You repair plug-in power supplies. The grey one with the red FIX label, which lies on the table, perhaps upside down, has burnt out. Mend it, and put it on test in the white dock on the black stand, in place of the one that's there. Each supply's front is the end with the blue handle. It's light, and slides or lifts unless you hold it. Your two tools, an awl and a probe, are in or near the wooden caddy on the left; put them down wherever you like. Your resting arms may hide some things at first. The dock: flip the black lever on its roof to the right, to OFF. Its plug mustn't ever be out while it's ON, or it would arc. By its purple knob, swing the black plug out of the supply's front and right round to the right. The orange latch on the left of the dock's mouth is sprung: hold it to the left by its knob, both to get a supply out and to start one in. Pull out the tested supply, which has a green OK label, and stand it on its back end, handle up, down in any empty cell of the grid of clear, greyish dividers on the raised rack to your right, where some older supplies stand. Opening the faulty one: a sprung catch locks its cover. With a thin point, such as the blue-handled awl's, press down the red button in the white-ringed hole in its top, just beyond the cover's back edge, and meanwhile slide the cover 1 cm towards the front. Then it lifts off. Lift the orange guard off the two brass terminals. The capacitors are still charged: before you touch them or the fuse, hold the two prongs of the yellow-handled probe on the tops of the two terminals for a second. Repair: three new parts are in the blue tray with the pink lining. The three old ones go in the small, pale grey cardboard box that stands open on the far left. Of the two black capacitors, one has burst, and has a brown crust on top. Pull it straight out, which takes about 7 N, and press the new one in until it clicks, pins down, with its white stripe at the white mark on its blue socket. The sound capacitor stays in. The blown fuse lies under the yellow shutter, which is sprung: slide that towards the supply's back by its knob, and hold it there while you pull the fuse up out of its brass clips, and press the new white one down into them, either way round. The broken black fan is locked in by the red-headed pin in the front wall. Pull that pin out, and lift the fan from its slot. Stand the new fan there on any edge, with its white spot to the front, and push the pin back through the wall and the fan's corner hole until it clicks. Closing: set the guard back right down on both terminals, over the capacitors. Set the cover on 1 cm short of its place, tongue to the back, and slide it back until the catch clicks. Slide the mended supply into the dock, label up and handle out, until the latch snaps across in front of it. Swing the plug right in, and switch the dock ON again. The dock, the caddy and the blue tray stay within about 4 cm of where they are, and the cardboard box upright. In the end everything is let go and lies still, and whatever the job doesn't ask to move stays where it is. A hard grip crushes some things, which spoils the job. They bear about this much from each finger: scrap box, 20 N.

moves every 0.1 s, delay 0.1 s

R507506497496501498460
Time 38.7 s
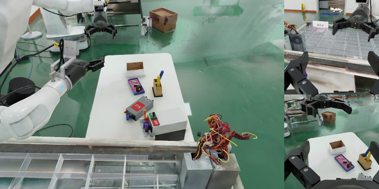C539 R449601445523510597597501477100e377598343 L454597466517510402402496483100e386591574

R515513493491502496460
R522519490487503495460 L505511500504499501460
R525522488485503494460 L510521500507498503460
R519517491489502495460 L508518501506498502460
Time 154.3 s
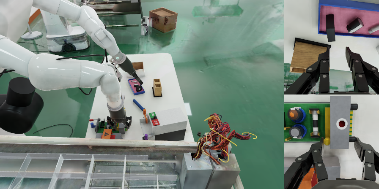C539 R473707431504597526600497497054e425585387 L496698522545585527453497588029e423595535

L500501495499494498500e506495491
L501500492499494497500
L500500494
hold
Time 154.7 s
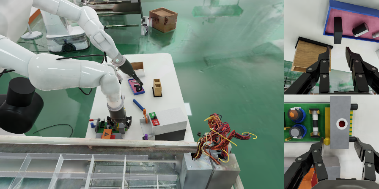C539 R473707431504597526600497497054e425585387 L496698519545584529447500585029e424595531

hold
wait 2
L500506500
L500511500
L500511499
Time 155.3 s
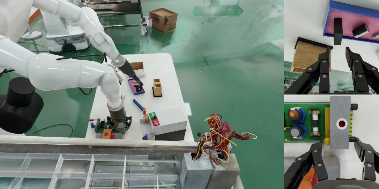C539 R473707431504597526600497497054e425585387 L496700519545584529446500584029e424596530

L501508499
L501507499500501500500
L500508499e502498499
L500508500e502498499
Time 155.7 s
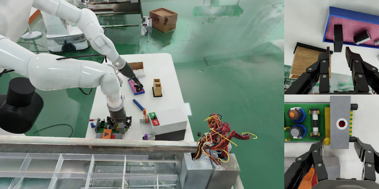C539 R473707431504597526600497497054e425585387 L496703519545584529447500585029e423598530

L501506499
L501503499500501500472
L500501499500501500472
L501500499500500500484
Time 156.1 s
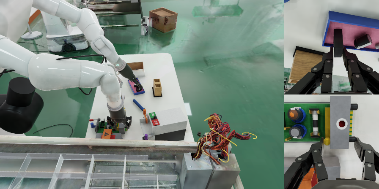C539 R473707431504597526600497497054e425585387 L496705519546584529447499585015e424597529

L501500500500500500488
L500500499500500500488
L500500499500500500488
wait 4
L500484499500501500490
L499467498
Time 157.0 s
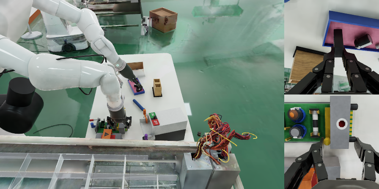C539 R473707431504597526600497497054e425585387 L496705519545584529448499585014e424596530

L495468493500507505490
L488479486500513509490
L485489484499515510490
L485495483499515510490e508476509
